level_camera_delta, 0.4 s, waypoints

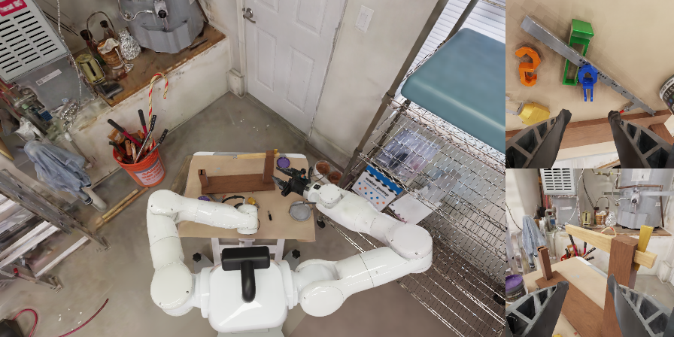R 116 1016 572, -73 31 61, 64 0 77, 39. L -45 1211 494, -18 83 53, -98 -16 -9, 44. Camera 1283, 2 86 50, 100 -2 0

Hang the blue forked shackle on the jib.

R500500500500500500501 L492555524500499499488
